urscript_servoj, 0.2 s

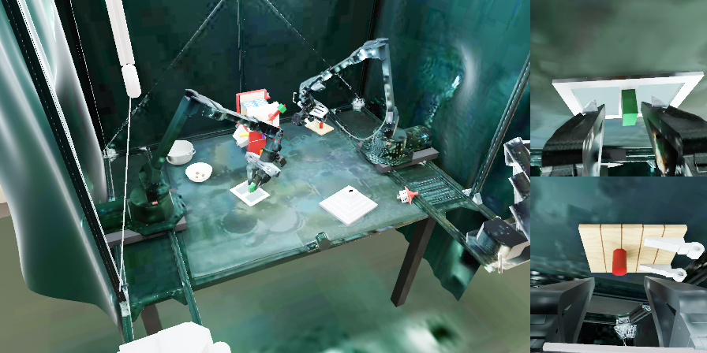R joints -48 16 25 -28 66 -49, 300 -320 59, 14 -48 -87, 96 30 -1, 44. L joints 8 35 -2 -7 86 -12, 16 104 29, -17 47 -87, -94 -35 0, 33. Camera -1021 484 936, 73 -30 -62, -38 -93 0
servoj([-0.8306, 0.2803, 0.4315, -0.4941, 1.1433, -0.8471]) # right
rq_move(51) # right
servoj([0.1317, 0.6142, -0.0294, -0.1227, 1.4926, -0.2166]) # left
rq_move(104) # left

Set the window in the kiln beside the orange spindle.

rq_move(48) # right
servoj([0.1197, 0.6164, -0.0001, -0.1214, 1.4630, -0.2187]) # left
